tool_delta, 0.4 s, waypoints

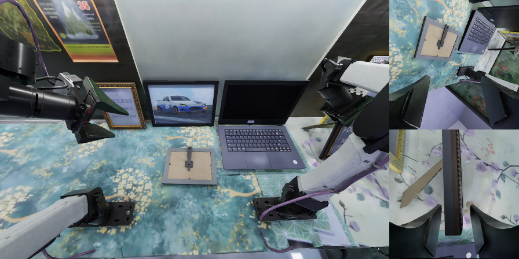R 581 381 358, 83 54 -15, 5 -33 -94, 44. L -211 280 246, 51 70 50, 62 -70 35, 80. Camera 555, 1 78 63, 100 -1 0

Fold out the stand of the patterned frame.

R498510426499496490508 L501497500502500499501
